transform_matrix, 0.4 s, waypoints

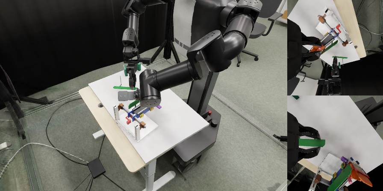R 306 -202 93, 13 28 -95, 71 65 28, 36. L 380 29 216, -28 -59 -76, -39 -65 65, 18. Camera 788 645 964, -40 -59 -70, -83 56 0
right matrix: -0.698 0.705 0.126 0.306 0.708 0.651 0.276 -0.202 0.112 0.282 -0.953 0.093; gripper: 0.036
left matrix: 0.875 -0.393 -0.282 0.380 -0.482 -0.652 -0.585 0.029 0.046 0.648 -0.760 0.216; gripper: 0.018

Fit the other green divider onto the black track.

right matrix: -0.800 0.572 0.180 0.305 0.581 0.665 0.470 -0.143 0.149 0.480 -0.864 0.126; gripper: 0.000
left matrix: 0.968 -0.197 -0.153 0.383 -0.249 -0.722 -0.645 -0.015 0.017 0.663 -0.749 0.231; gripper: 0.017
